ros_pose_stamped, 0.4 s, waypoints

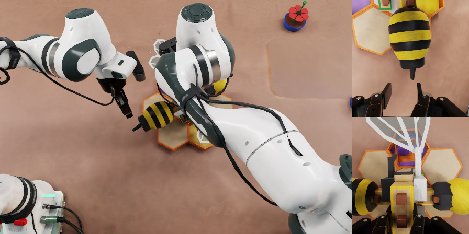R 337 -12 192, -1 2 -100, 51 -86 -2, 32. L 266 191 175, -35 -19 -92, -84 -37 39, 45. Camera -89 19 1042, 36 1 -93, 0 -100 -2
right_pose: {position: {x: 0.3367, y: -0.0122, z: 0.1923}, orientation: {x: -0.965, y: -0.263, z: 0.004, w: 0.012}}
right_gripper: {position: 0.0320}
left_pose: {position: {x: 0.2664, y: 0.1912, z: 0.1751}, orientation: {x: 0.823, y: -0.531, z: -0.097, w: 0.176}}
left_gripper: {position: 0.0448}

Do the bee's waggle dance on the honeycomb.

right_pose: {position: {x: 0.3376, y: -0.0122, z: 0.1833}, orientation: {x: -0.965, y: -0.263, z: 0.007, w: 0.008}}
right_gripper: {position: 0.0000}
left_pose: {position: {x: 0.2524, y: 0.1782, z: 0.1597}, orientation: {x: 0.842, y: -0.493, z: -0.108, w: 0.189}}
left_gripper: {position: 0.0450}
